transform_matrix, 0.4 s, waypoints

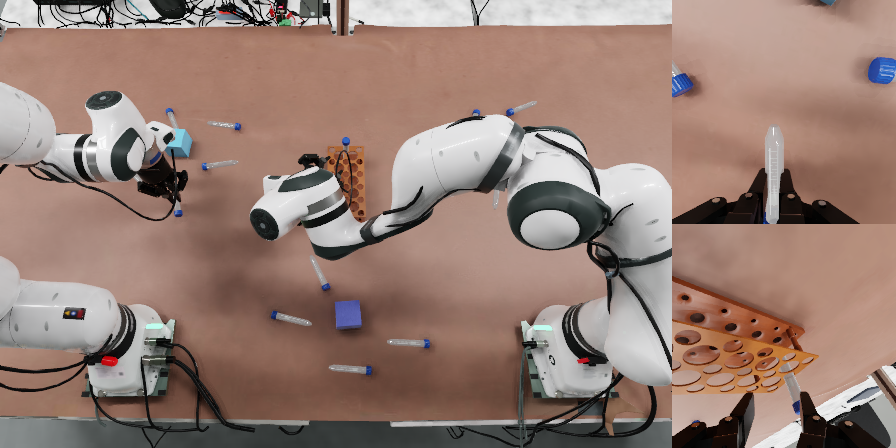R 410 38 115, 69 -33 -64, 65 68 35, 42. L 357 468 44, -15 -5 -99, 28 -96 0, 13. Camera -91 18 1045, 35 1 -94, 0 -100 -1
right matrix: -0.316 0.648 0.693 0.410 0.656 0.677 -0.334 0.038 -0.685 0.350 -0.639 0.115; gripper: 0.042
left matrix: 0.948 0.277 -0.155 0.357 0.273 -0.961 -0.047 0.468 -0.162 0.002 -0.987 0.044; gripper: 0.013

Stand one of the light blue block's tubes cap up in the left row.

right matrix: -0.222 0.716 0.661 0.360 0.820 0.504 -0.271 0.034 -0.527 0.482 -0.700 0.124
left matrix: 0.770 0.626 -0.121 0.358 0.616 -0.780 -0.110 0.459 -0.163 0.010 -0.987 0.037; gripper: 0.000
